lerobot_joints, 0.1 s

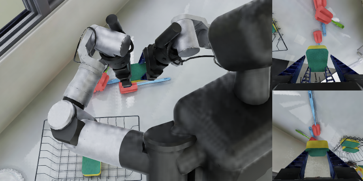R joints -58 -27 41 -113 -43 93 93, 401 34 186, 34 26 -90, -89 39 -23, 57. L joints -64 47 -41 -97 75 87 -30, 421 75 183, 13 -26 -96, 88 -41 23, 94. Camera -130 373 1070, 45 -27 -85, -52 -86 0
{"right_j1.pos": -58.0, "right_j2.pos": -27.1, "right_j3.pos": 40.9, "right_j4.pos": -112.7, "right_j5.pos": -43.0, "right_j6.pos": 93.2, "right_j7.pos": 93.2, "right_grip.pos": 55, "left_j1.pos": -64.1, "left_j2.pos": 46.9, "left_j3.pos": -40.8, "left_j4.pos": -97.2, "left_j5.pos": 75.0, "left_j6.pos": 87.1, "left_j7.pos": -30.3, "left_grip.pos": 91}

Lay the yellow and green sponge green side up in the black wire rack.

{"right_j1.pos": -58.0, "right_j2.pos": -27.1, "right_j3.pos": 40.9, "right_j4.pos": -112.7, "right_j5.pos": -43.0, "right_j6.pos": 93.2, "right_j7.pos": 93.2, "right_grip.pos": 29, "left_j1.pos": -63.5, "left_j2.pos": 46.2, "left_j3.pos": -41.5, "left_j4.pos": -96.4, "left_j5.pos": 74.1, "left_j6.pos": 86.1, "left_j7.pos": -29.8, "left_grip.pos": 52}
